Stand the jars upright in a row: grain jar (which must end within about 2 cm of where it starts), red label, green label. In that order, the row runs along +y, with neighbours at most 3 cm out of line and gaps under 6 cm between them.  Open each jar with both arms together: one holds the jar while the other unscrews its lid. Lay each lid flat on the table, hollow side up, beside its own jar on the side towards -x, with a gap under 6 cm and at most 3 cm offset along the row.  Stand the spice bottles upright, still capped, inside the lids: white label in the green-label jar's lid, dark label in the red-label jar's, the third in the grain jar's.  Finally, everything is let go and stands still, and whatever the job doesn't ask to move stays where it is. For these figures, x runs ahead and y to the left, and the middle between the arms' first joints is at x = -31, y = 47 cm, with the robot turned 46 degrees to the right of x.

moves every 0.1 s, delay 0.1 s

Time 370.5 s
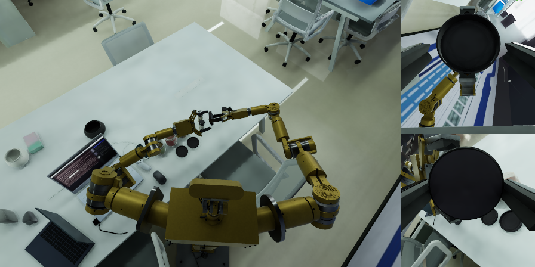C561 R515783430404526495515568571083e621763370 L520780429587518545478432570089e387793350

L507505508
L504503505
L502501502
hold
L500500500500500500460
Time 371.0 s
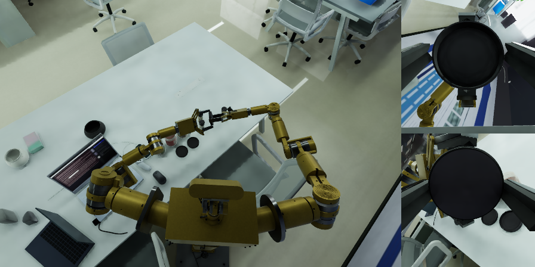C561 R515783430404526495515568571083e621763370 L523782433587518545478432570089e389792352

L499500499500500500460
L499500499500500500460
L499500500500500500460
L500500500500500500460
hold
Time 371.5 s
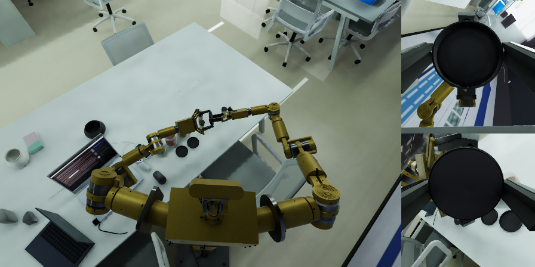C561 R515783430404526495515568571083e621763370 L523782433587518545478432570084e389792352

R500500500500500500514
R500500500500500500509
R500500500500500500508
hold
L493502500
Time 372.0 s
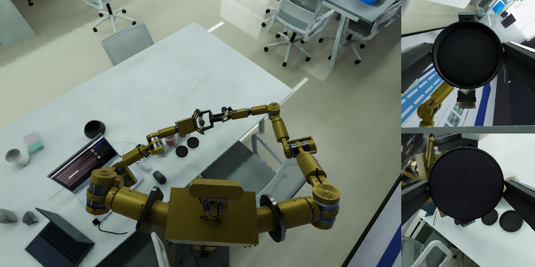C561 R515783430404526495515568571090e621763370 L523782432587518545478432570084e389792352

L487503499
L478514497502499504490
L472523495504498508490
R507501505502501498476 L475537491507497516490
R513501511503503496476 L480546488510496523490
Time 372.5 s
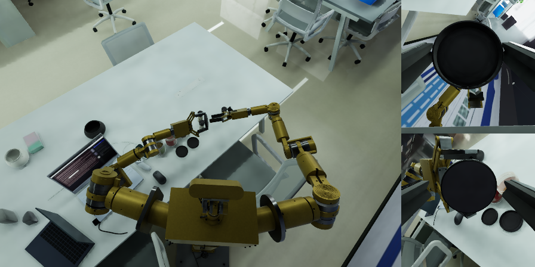C561 R515782430404527495515568572086e622763370 L514789431585524548483427566083e383793348

R527504523506507492484 L483545483510497525490
R539507532509510489500 L483544480509498526490
R543513535511511486500 L482541479509499527490e513508492
R542517536511511485500 L481539478508501528490e515507494
R539521535511511485500 L479536477506502527490
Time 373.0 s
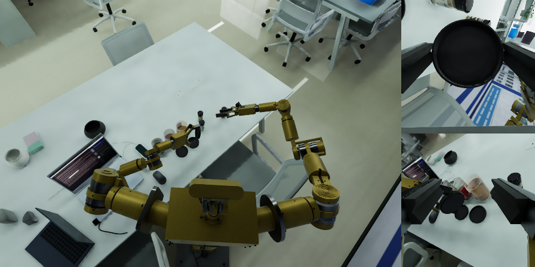C561 R534787446413546517542550576064e635764368 L499816422560553560527416547083e386797343

R535525534511511485500 L477533477506502527490
R530531532510511484500 L474531476505504528490
R527535530509510484500 L474528474503505529490
R522539528509509484500 L470524474501505529490e524501505
R518543527509510484500 L470522473500506528490e524503501
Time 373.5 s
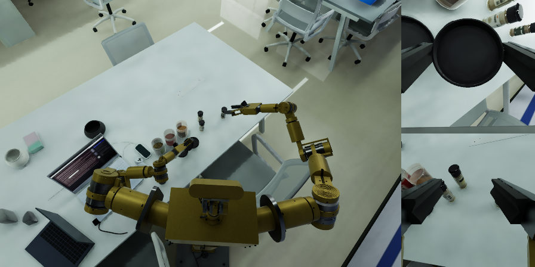C561 R550802462434563541567523571064e641765367 L483833411532571563568437537083e394797344

R509544523508508486500 L469521471498506527490
R502545520506506487500 L465519470497507527490
R495536515503504492500e474508498 L464516470496507527490
R489525510501501497500e476506498 L461515469494507527490
R490515506 L471519479495506519490e507505491
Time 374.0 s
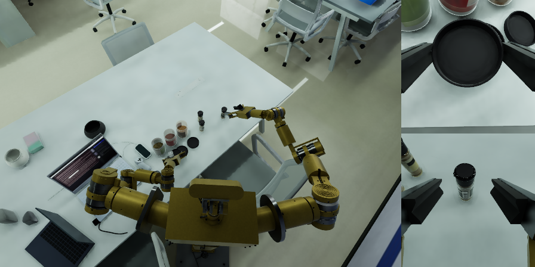C561 R554823474455570556578499563064e634769366 L461843396497581559595483528083e404798345

R493509503 L479524489496504512490e497507488
R497503502 L487525493497502507490
L496521501
L497513501
L497506500
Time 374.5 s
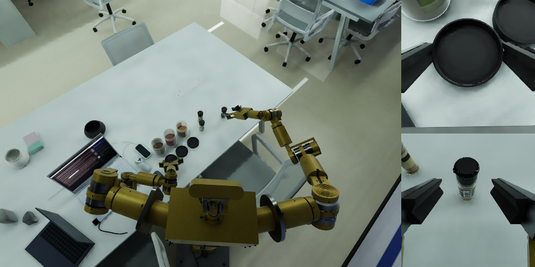C561 R552828475456571555578500563065e630770366 L455854392487582556598500522083e404799342

L500503500
Le500502495
L500500500500499500514e501503494
L500500499500499500509
L500500499500500500508
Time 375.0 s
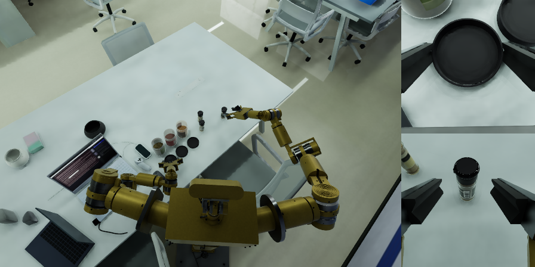C561 R552828475456571555578500563065e630770366 L454855393487582556597500523085e404800340

hold
hold
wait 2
R497504503 L501495497
R494508507 L502491494
R488515512 L505481489
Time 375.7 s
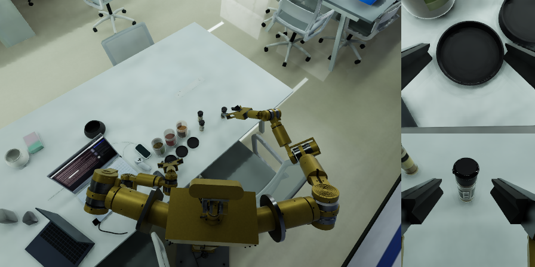C561 R552829476456571555578499563065e628769366 L453854392486582556597501523089e405800340

R483520517 L505472485
R483517513 L502460497500504498476
R485514509 L496451512500506499476e511493513
R490509506 L492445530500506499483e509487524
R492503502 L493443540500507498500
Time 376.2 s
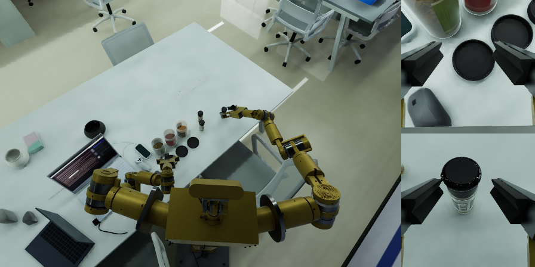C561 R546839484456571555578499563065e614762369 L451832393490583556599502515063e410796346

R497501502 L495446547501508498500
R498500500 L498450548501508498500
R499499500500500500460 L503457547501507498500
R500499500500500500460 L508463547502507498500e499474528
R500499500500500500460 L512472546502507499500e498476522
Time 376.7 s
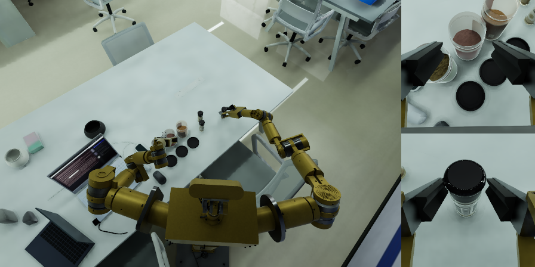C561 R545838485456571555578500563045e612760370 L453810414500583556600500500064e411784363

R500500500500500500463 L517479544501507499500
R501500500500500500464 L522486544501508500500
R501500500500500500464 L526491544501508500500
L532499543501507500500
L537505543501507500500
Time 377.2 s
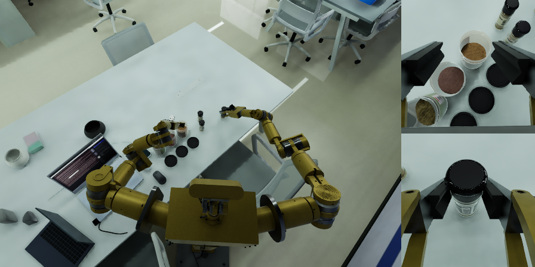C561 R545838485456571555578499563037e612760370 L467803437510582557599499483064e412773372

L544514542501508500500
L549520542501508500500
L550527538501507500500
L550531536501506500500
L535530527501504501500
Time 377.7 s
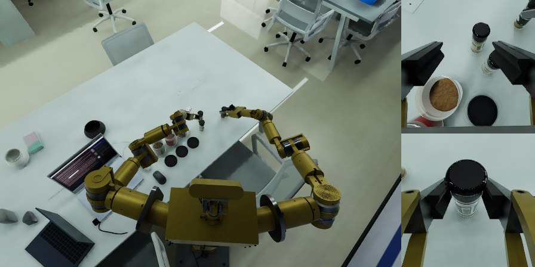C561 R545838485456571555578499563037e612760370 L493814459519580556595499469064e421766374

L520526519500502501500
L510518510
L503510505
L502504502
Le496499502
